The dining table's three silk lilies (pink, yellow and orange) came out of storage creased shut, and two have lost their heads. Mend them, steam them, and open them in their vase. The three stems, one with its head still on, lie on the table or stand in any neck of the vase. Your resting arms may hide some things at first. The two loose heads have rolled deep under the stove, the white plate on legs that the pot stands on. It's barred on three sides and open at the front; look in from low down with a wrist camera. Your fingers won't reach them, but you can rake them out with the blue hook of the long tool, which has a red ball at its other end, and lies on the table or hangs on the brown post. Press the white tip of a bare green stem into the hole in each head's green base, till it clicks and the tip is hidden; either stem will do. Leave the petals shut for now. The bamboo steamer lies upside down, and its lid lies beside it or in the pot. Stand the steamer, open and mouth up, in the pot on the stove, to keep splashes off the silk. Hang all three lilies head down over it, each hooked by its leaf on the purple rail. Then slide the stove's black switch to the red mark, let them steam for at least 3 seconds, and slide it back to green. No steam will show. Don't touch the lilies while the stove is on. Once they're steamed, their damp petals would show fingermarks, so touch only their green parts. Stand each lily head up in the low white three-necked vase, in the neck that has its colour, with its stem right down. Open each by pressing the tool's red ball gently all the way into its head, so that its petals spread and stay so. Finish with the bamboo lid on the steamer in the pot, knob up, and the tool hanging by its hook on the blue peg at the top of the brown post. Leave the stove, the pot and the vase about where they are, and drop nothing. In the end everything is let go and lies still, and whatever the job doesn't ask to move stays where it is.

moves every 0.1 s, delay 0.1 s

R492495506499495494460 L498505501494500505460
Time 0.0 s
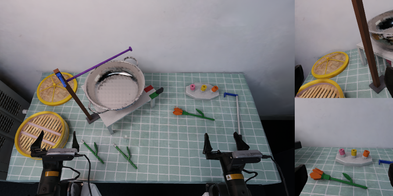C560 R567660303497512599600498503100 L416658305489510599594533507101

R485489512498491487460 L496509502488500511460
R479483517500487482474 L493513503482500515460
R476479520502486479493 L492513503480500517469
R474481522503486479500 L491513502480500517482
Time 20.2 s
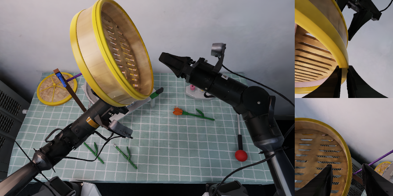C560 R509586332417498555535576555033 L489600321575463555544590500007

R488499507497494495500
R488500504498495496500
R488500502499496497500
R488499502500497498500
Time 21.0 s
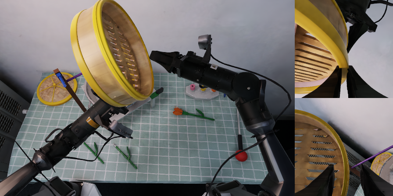C560 R503588335412506548535576555030 L489600321575463555544590500007

R491497502
R494496502
R497495502
R500495502
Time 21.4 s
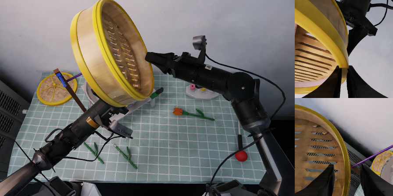C560 R500589335412506547535576555030 L489600321575463555544590500007

R500494502
R500496501
R500497500500501500470
R500499500500501500470
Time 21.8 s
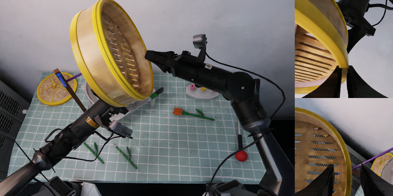C560 R500588335412505548535575556022 L489600321575463555544590500007

R500499500500500500485
hold
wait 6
R500501499500500500528
R500501499500500500528
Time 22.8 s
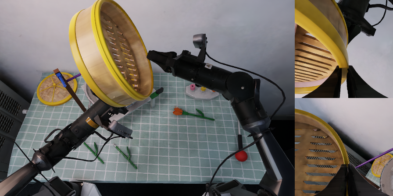C560 R500588336413505549536575555004 L489600321575463555544590501007

R500501499500500500518
hold
hold
hold
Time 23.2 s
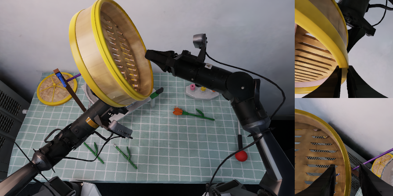C560 R500588336413505548535575555027 L489600321575463555544590501007

hold
R497502500500502502500
R494501500501503504500
R493500502502504505500
R494499503502505506500
